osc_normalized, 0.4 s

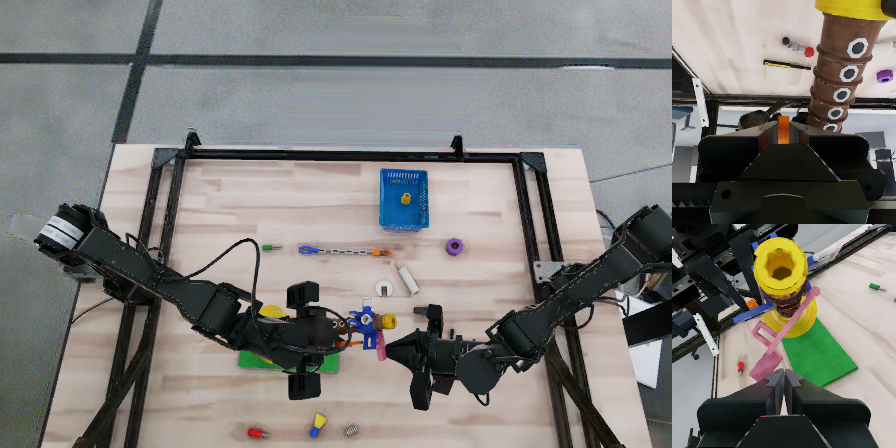R -147 -63 177, 12 93 -36, 86 -28 -43, 0. L -143 23 205, 3 -77 -63, 100 5 -1, 9. Camera -296 25 1045, 42 0 -91, 1 -100 0

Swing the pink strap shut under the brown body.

[-0.051, 0.051, 0.068, 0.000, 0.000, 0.000, 1.00, 0.000, 0.000, 0.000, 0.000, 0.000, 0.000, 1.00]
